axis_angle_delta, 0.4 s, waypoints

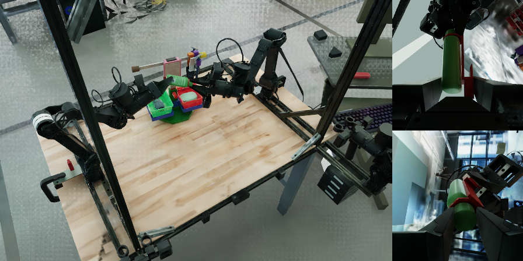R -34 7 327, 51 83 21, 11 18 -98, 22. L 14 75 341, -1 -94 35, 71 -25 -65, 40. Camera -791 462 1036, 57 -36 -74, -53 -85 0

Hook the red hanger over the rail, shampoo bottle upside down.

right position: 0.1 0.0 0.0; rotation: 0.91 -0.40 0.05 0.3; gripper: 3.6
left position: -0.1 0.1 0.1; rotation: -0.98 -0.15 0.12 0.1; gripper: 0.0
